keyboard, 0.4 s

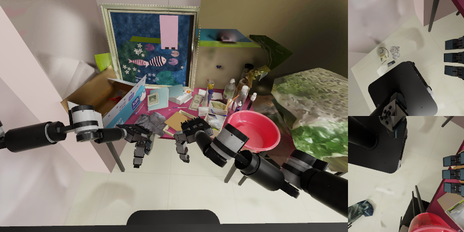R 78 663 387, 21 86 -47, -50 -32 -81, 114, tips -111 -40 144, -161 -173 131, -135 -195 131, -109 -213 123. L -169 697 372, -28 74 -62, -22 58 79, 114, tips -111 42 144, -161 175 130, -136 197 129, -109 216 121. Base. Camera 842, 0 74 68, 100 0 0

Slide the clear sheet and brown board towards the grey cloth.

B 20 2 -0.3
